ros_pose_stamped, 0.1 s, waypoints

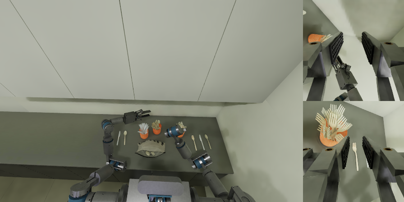R 566 -234 237, 50 -48 -72, -7 -85 52, 24. L 612 84 409, 51 -80 -31, 25 -20 95, 34. Camera -41 18 1283, 67 4 -74, 5 -100 -1
right_pose: {position: {x: 0.5656, y: -0.2341, z: 0.2373}, orientation: {x: 0.926, y: 0.039, z: 0.260, w: 0.272}}
right_gripper: {position: 0.0239}
left_pose: {position: {x: 0.6123, y: 0.0840, z: 0.4090}, orientation: {x: 0.763, y: 0.267, z: 0.134, w: 0.573}}
left_gripper: {position: 0.0341}

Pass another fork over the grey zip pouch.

right_pose: {position: {x: 0.5949, y: -0.2090, z: 0.2117}, orientation: {x: 0.905, y: 0.031, z: 0.305, w: 0.294}}
right_gripper: {position: 0.0259}
left_pose: {position: {x: 0.6123, y: 0.0841, z: 0.4091}, orientation: {x: 0.765, y: 0.265, z: 0.132, w: 0.571}}
left_gripper: {position: 0.0359}
